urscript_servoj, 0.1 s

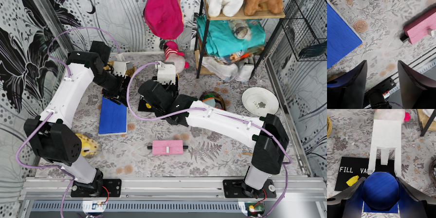R joints 59 102 86 -22 55 32, 341 20 227, 94 -3 -35, -3 -100 0, 42. L joints -10 97 96 -77 25 12, 296 190 201, 13 -42 -90, -44 -84 33, 41. Camera -117 6 852, 50 3 -86, 1 -100 -3
servoj([1.0297, 1.7730, 1.5096, -0.3910, 0.9597, 0.5642]) # right
rq_move(136) # right
servoj([-0.1791, 1.6915, 1.6744, -1.3423, 0.4328, 0.2114]) # left
rq_move(138) # left

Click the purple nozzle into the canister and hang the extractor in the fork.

servoj([1.0225, 1.7770, 1.5247, -0.3696, 0.9817, 0.5679]) # right
rq_move(255) # right
rq_move(137) # left
